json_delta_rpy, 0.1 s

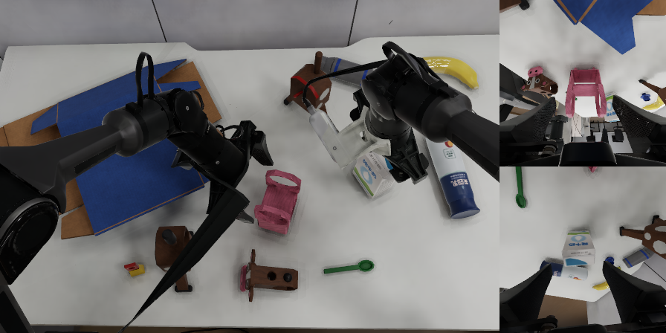R 318 -198 141, 7 -16 -99, 89 46 -1, 86. L 268 13 111, -16 -48 -86, 95 -30 -1, 100. Camera -11 -21 851, 40 5 -92, 1 -100 -5

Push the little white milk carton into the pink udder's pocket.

{"right": {"position": {"x": 0.7, "y": -0.9, "z": -4.6}, "grip": 0.85}, "left": {"position": {"x": -0.2, "y": -2.8, "z": -4.4}, "rotation": {"roll": -0.1, "pitch": 0.0, "yaw": 0.0}}}
